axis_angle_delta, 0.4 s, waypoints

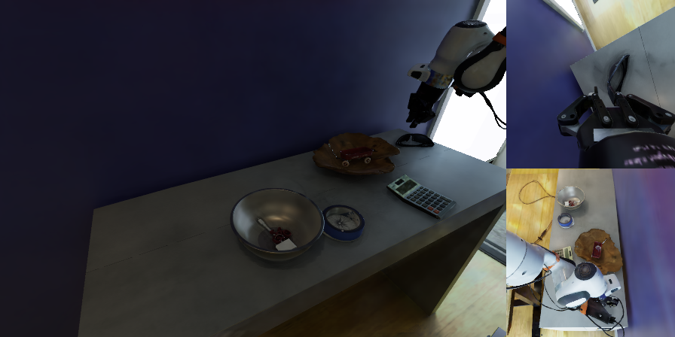R 595 -203 83, 27 -17 -95, -82 48 -32, 30. Camera 138 763 436, 74 -43 -53, -51 -86 -2

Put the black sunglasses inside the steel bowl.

position: -3.2 0.0 0.4; rotation: 0.02 -0.05 -1.00 6.4
